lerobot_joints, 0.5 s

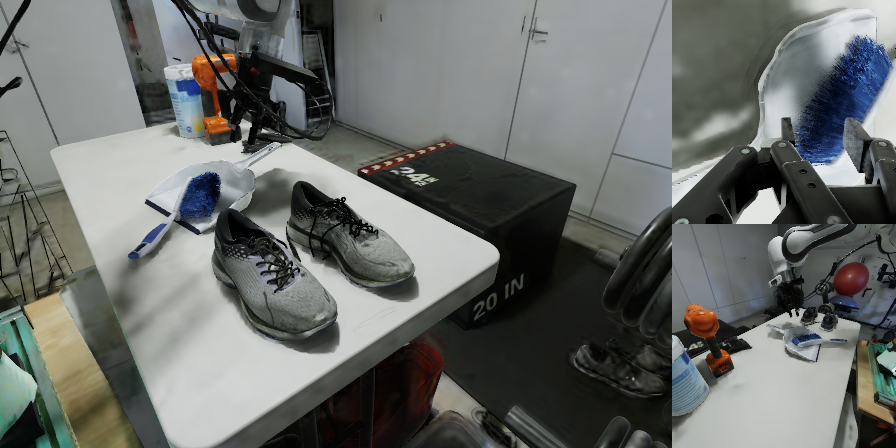R joints -10 29 28 -87 -6 92 -68, 566 149 139, -38 1 -92, -92 6 38, 41. Camera 145 -606 436, 57 63 -53, 73 -68 -3
{"j1.pos": -9.7, "j2.pos": 28.9, "j3.pos": 27.9, "j4.pos": -86.8, "j5.pos": -5.9, "j6.pos": 92.5, "j7.pos": -68.4, "grip.pos": 46}

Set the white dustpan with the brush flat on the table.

{"j1.pos": -12.5, "j2.pos": 21.6, "j3.pos": 28.5, "j4.pos": -96.1, "j5.pos": -2.9, "j6.pos": 94.8, "j7.pos": -71.6, "grip.pos": 47}
